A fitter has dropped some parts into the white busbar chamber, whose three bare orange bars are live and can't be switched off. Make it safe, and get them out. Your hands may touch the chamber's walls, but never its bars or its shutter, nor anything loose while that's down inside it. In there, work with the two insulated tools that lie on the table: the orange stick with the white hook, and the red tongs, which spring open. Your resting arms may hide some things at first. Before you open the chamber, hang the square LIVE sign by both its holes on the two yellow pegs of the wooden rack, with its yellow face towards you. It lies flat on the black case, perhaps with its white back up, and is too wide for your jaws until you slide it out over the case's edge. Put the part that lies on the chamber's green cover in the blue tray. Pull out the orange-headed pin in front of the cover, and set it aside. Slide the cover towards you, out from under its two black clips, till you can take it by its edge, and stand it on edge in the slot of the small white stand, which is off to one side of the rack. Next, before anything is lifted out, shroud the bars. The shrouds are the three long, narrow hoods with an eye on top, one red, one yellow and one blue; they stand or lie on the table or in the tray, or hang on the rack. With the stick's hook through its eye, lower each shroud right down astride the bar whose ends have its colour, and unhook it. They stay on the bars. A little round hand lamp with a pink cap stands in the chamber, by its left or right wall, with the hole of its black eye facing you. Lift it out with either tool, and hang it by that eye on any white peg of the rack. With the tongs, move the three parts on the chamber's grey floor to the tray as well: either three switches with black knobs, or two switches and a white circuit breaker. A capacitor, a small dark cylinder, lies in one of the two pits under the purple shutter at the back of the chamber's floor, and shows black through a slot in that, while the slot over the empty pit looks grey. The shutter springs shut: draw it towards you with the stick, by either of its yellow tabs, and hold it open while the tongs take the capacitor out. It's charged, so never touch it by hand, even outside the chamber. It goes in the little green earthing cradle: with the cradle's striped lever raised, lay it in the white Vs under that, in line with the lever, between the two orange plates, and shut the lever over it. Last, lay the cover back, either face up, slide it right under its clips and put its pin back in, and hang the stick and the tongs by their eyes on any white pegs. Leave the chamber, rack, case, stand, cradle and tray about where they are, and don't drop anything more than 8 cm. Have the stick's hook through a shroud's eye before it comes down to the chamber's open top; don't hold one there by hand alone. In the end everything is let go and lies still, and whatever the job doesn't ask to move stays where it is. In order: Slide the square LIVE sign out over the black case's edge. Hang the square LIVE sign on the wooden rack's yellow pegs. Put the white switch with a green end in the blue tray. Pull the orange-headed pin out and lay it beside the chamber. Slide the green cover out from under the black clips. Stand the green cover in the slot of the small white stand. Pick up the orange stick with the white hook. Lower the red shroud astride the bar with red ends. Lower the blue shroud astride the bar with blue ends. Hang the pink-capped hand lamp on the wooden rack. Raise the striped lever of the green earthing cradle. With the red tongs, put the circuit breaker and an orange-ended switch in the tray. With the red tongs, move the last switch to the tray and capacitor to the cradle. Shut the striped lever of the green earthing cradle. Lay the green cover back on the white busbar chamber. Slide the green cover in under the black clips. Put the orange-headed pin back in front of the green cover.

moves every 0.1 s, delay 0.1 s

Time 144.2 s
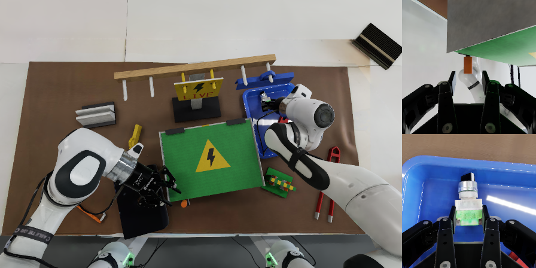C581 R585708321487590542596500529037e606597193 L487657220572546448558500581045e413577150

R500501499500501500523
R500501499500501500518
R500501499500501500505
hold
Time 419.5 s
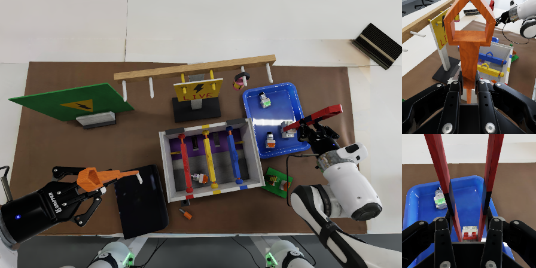C581 R608670290499559581600502500045e609576151 L456609243574552544552499414020e339613126

hold
hold
hold
R500500499500500500514
hold
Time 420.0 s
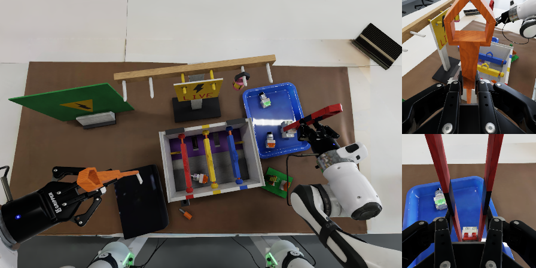C581 R608670291499559581600502500045e609576152 L456609243574552544552499414020e339613126

hold
hold
R500500498500500500490
R500501498500500500490
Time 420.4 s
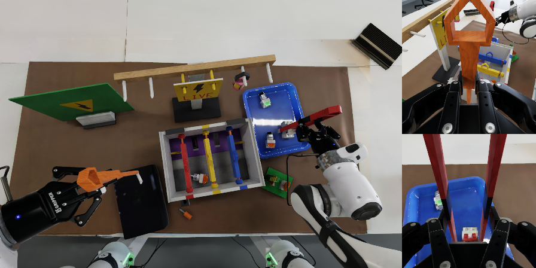C581 R608670291499559581600502500058e609577152 L456609243574552544552499414020e339613126

R500501498500500500491
R500501498
R500501498
R500501498
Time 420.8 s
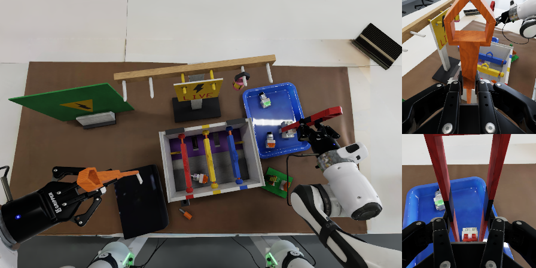C581 R608669291499559581600502500049e609576152 L456609243574552544552499414020e339613126

R500501498
R500501498
R500501498
R500501498
R500501498
R500501498
R500501498
R500501498
R500501499
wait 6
R500491499
R500481499
R499470499
R499459499
R498449501
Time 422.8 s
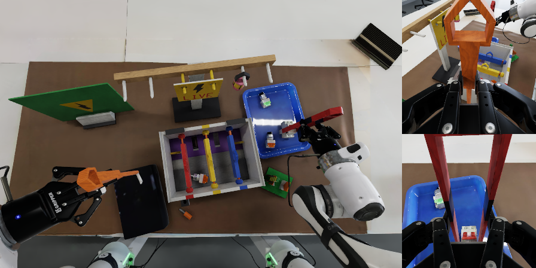C581 R609668290499560580600501500049e609576149 L456609243574552544552499414020e339613126

R497444501
R490442494502498501500
R485442488502495501500
R472440472502490502500
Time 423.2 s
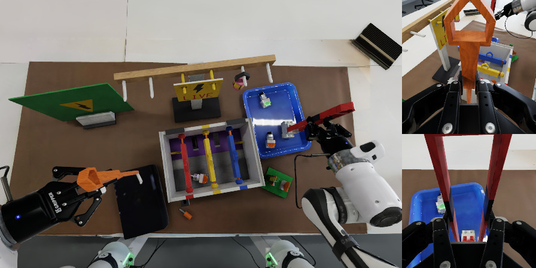C581 R608655289498560580600501502049e612576138 L456609243574552544552499414020e339613126

R462438458502485502500
R455437446502480501500
R452438436502478501500
R453440432503477501500
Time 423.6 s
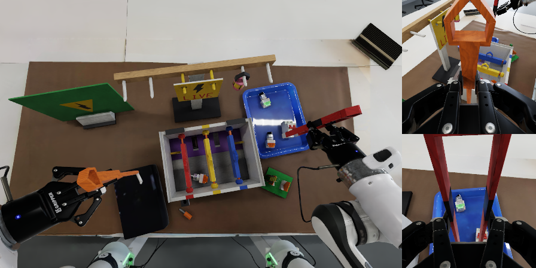C581 R596640279485561578598502518049e623579122 L456609243574552544552499414020e339613126

R454441431503477501500
R455442432503477501500
R456443434503477502500
R452446438503476502500
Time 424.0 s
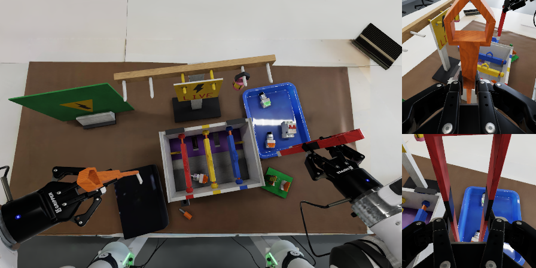C581 R582626261468561573592501539049e639588106 L456609243574552544552499414020e339613126

R448449441503475503500
R439455448503474504500
R433459454503473504500
R426468464502472503500
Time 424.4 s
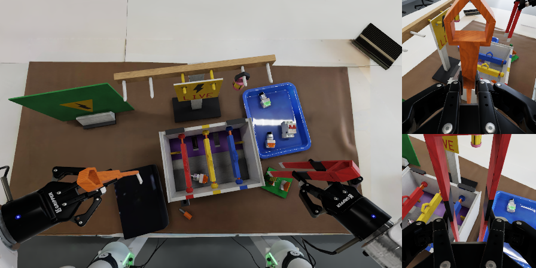C581 R567616246452560565581501558049e651596102 L456609243574552544552499414020e339613126

R422475472502471502500
R419483482501471502500
R417490493501472502500
R415495502500473502500
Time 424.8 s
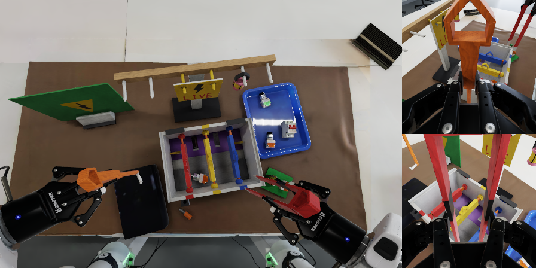C581 R541613233432558546557502582049e659596117 L456609243574552544552499414020e339613126

R411496507501474502500
R412498510502475501500
R414500511502476501500
R435509512502483501500
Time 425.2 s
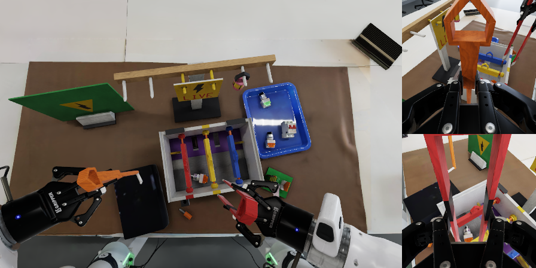C581 R519616230423558526534503594049e658591137 L456609243574552544552499414020e339613126

R455518514502490502500
R476522514503496502500
R490522513503499502500
R497517510502501502500
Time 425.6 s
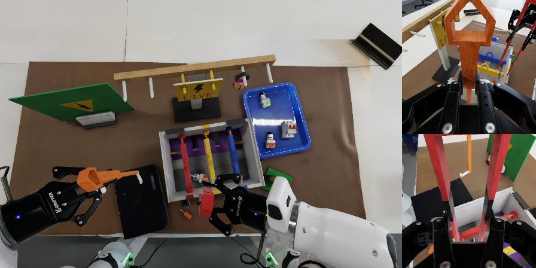C581 R505624232420557517521502598049e651588152 L456609243574552544552499414020e339613126

R499520506
R499521504
R499520503
R498515502
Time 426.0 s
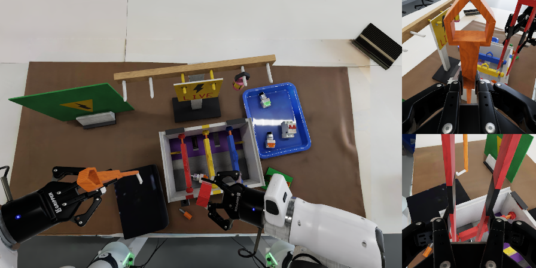C581 R505627233419556518522501597049e650588153 L456609243574552544552499414020e339613126

R498511502
R497507503
R498506503
R498506503
